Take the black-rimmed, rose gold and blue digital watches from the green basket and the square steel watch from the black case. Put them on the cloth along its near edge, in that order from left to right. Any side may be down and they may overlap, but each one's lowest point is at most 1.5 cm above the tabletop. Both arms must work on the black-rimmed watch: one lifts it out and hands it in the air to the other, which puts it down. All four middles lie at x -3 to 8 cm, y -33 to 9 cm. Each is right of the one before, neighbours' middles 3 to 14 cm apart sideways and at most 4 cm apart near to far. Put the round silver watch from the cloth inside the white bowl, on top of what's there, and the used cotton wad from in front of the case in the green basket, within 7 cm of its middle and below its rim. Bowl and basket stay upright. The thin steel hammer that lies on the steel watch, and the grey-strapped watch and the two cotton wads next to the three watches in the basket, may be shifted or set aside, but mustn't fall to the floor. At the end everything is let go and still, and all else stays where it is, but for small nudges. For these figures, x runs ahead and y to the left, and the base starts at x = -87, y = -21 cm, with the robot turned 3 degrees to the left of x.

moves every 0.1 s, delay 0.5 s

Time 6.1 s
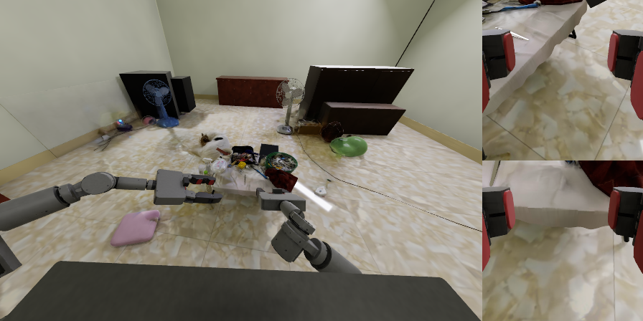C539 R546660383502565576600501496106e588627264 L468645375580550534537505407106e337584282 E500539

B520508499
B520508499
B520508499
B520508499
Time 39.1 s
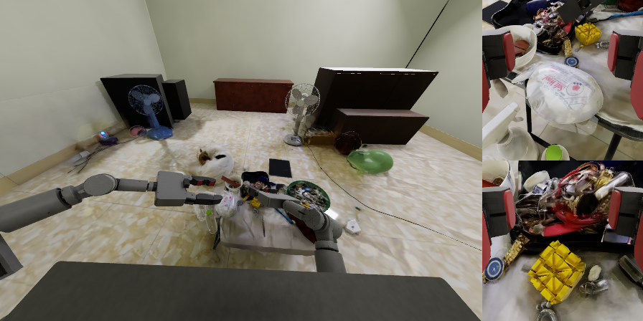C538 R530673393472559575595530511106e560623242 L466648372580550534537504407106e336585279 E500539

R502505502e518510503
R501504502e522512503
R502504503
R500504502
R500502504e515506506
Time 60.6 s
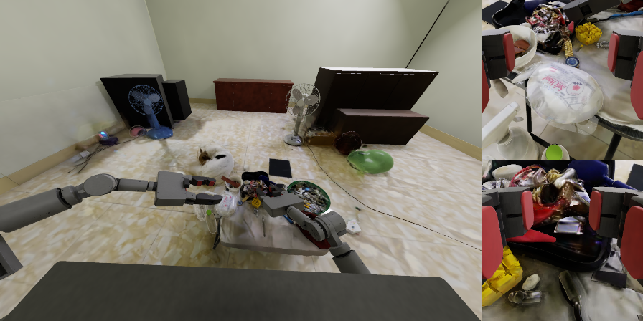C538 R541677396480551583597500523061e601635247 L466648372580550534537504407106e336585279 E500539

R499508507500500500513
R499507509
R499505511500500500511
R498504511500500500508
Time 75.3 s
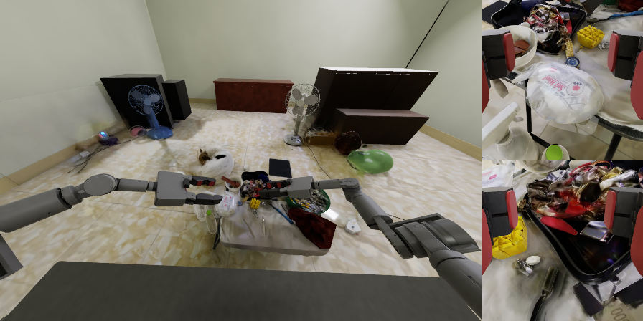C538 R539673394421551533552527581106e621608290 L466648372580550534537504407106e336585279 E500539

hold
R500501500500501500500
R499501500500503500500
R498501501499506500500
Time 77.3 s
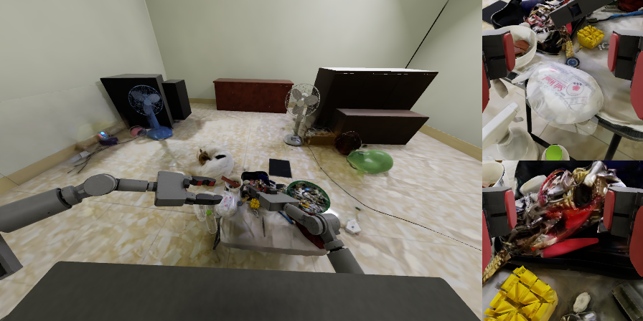C538 R530677400471550581595527517106e591633248 L466648372580550534537504407106e336585279 E500539

R499500501500504500500e499498506
Re508504506
R503501501
R501494500
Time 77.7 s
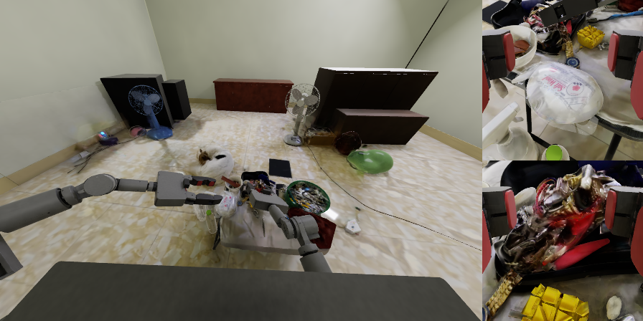C538 R529677403490550586596528495105e567627243 L466648372580550534537504407106e336585279 E500539

R500488500
R503487499500497500500
R506484499501493499500e535516508
R510491498503486497500e562524511
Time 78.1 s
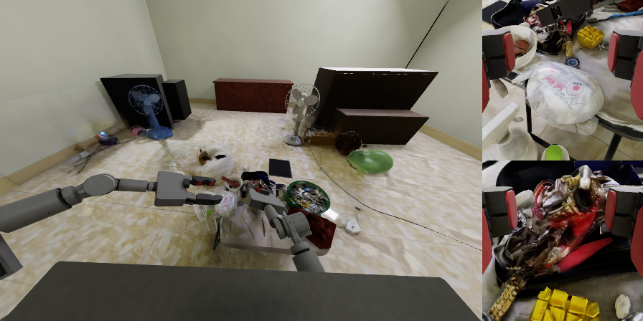C538 R528677403494550586596527490106e563625244 L466648372580550534537504407106e336585279 E500539

R515500496503481495500
R513501495503478496500
R518502496503478496500
R521503496503478496500
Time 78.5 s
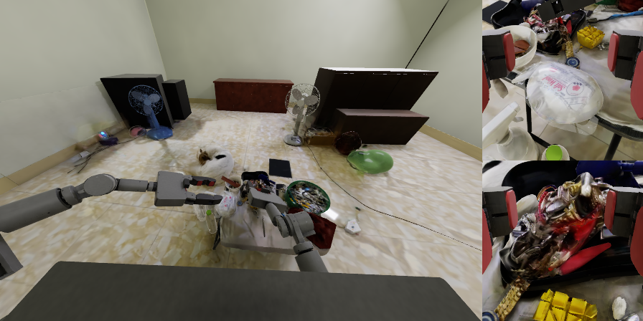C538 R529673403492550586596527493106e568627244 L466648372580550534537504407106e336585279 E500539

R519502496504478495500
R521503497503478495500e568474523
R520502497503478496500e549473522
R519499497503478497500
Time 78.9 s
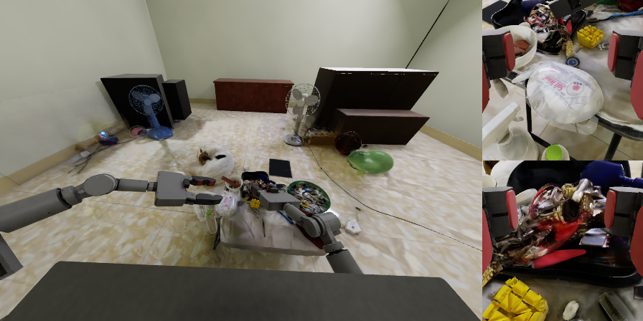C538 R535673401471548583595521521106e599633249 L466648372580550534537504407106e336585279 E500539

R519499497503478496500
R517498497503479497500
R514498496503480497500
R508500496502485498500
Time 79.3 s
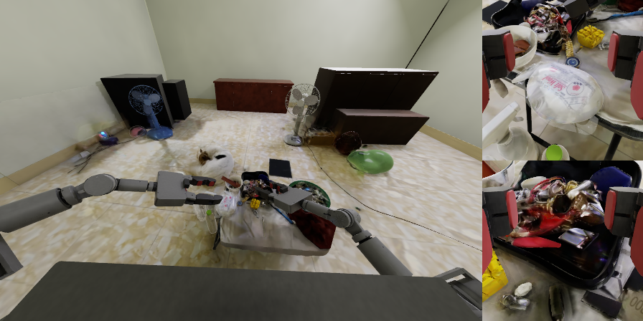C538 R541673399449546572584511553106e629627258 L466648372580550534537504407106e336585279 E500539

R504501498501490499500
R499505499500495499500
R496509500
R498507499
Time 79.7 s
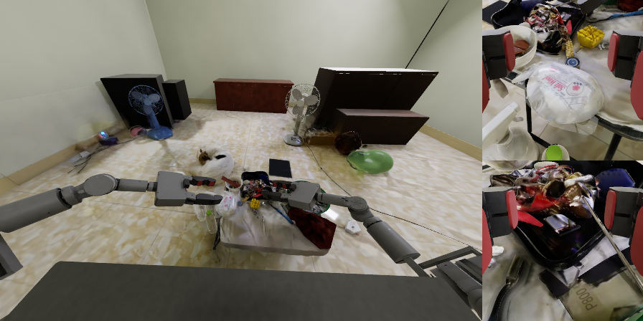C538 R550674398432547556564502577106e636619269 L466648372580550534537504407106e336585279 E500539

R500503498
R502502498
R502502499
R502501499
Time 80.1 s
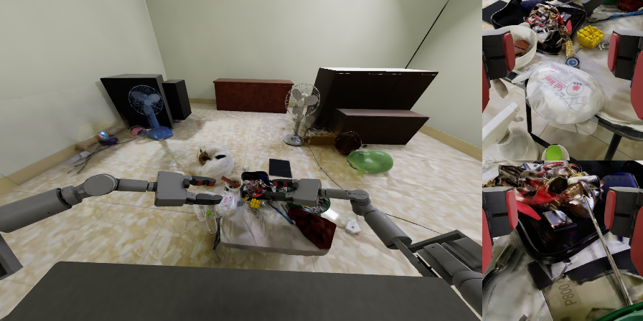C538 R551675399426547548555500584106e633615277 L466648372580550534537504407106e336585279 E500539

R502501498
R501501498
hold
hold
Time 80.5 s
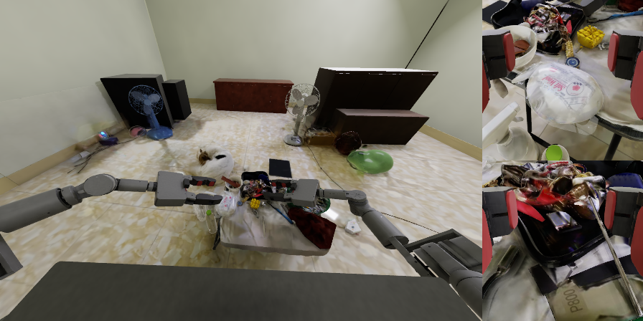C538 R550676398426547548554500584106e631615278 L466648372580550534537504407106e336585279 E500539

hold
R498498499497500501500
R496496498495500502500
R489491494490501505500
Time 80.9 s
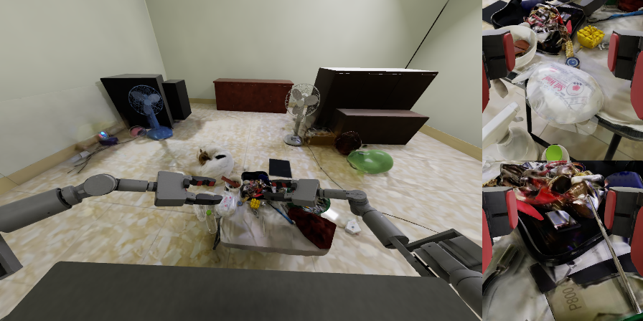C538 R550676398426547548554500584106e632615278 L466648372580550534537504407106e336585279 E500539

R484488491486502507500
R482487490483501508500
R481488489482501509500
R478496488487500505500
R478506486491499501500
R486511491495499500500
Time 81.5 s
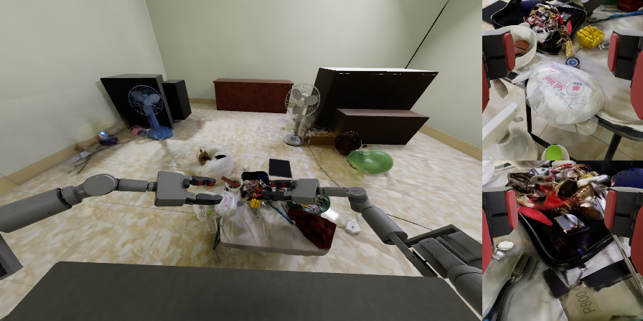C538 R547674397424548544555513582106e631613281 L466648372580550534537504407106e336585279 E500539

R494512496e486502503
R498511499
R499511499
R499506499
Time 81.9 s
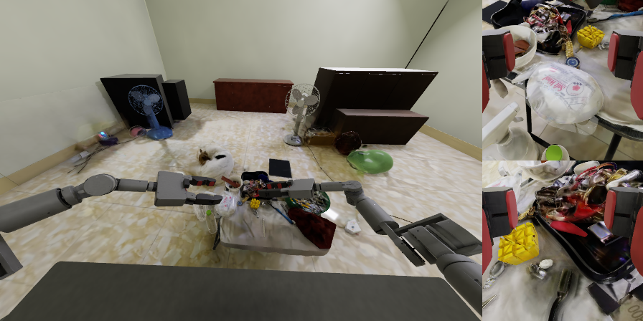C538 R539671392419548534554535577106e626609287 L466648372580550534537504407106e336585279 E500539

hold
R500501500499501500500
R500500500499503500500
R499501501499506500500
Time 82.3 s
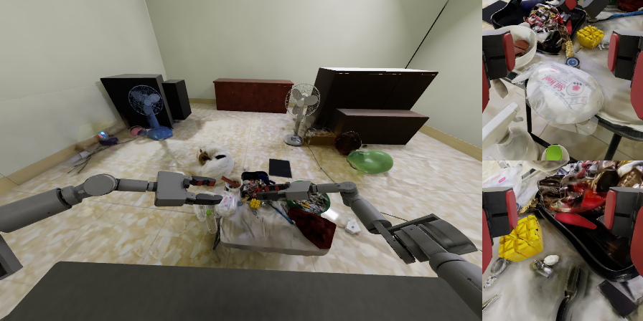C538 R537676391419549532553537576105e622610289 L466648372580550534537504407106e336585279 E500539

R499503501500509499500
R500503502500512499500
R499503503500514500500
R499503504499518500500e506523459
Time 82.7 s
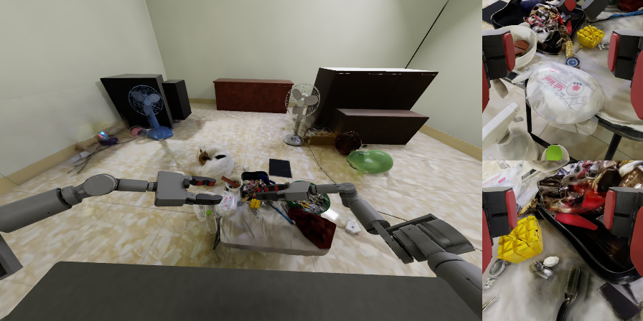C538 R536676391419549533553537576106e622611287 L466648372580550534537504407106e336585279 E500539

R498502505499521500500e501522460
R499504505500522499500
R499503505500522499500
R499502505500519499500
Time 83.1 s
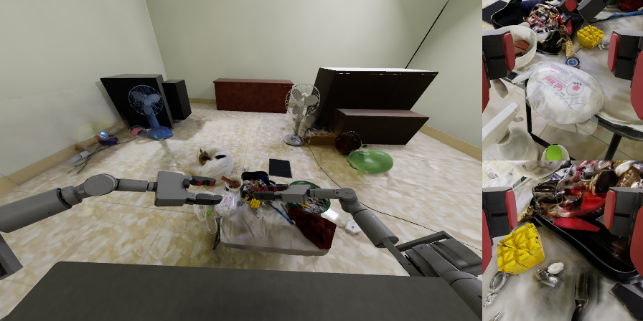C538 R534676392425549544564537567106e627618276 L466648372580550534537504407106e336585279 E500539

R499501505501516500500
R499501504501512500500
R499501502500510500500e465511483
R499500502500507500500e472507488
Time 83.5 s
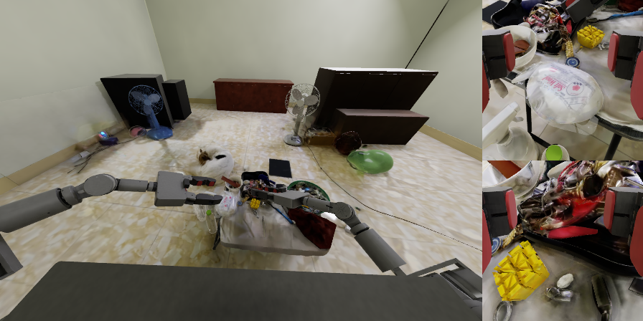C538 R533676395441549564581538544105e626626261 L466648372580550534537504407106e336585279 E500539

R500501501500504500500
R499493500
R499486499
R504484500501496499500
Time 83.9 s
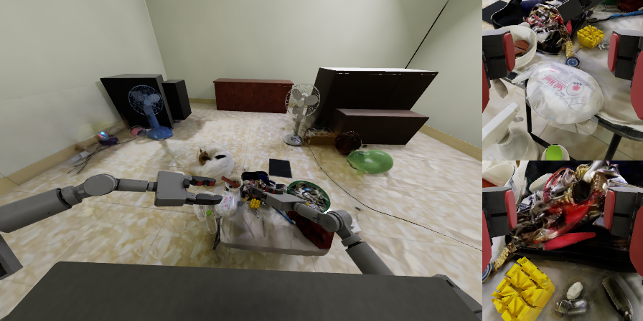C538 R533676397457549576589538526106e617632254 L466648372580550534537504407106e336585279 E500539

R508483501503492497500
R513491501506485495500
R517498501508479493500
R519496503508478494500e541479518
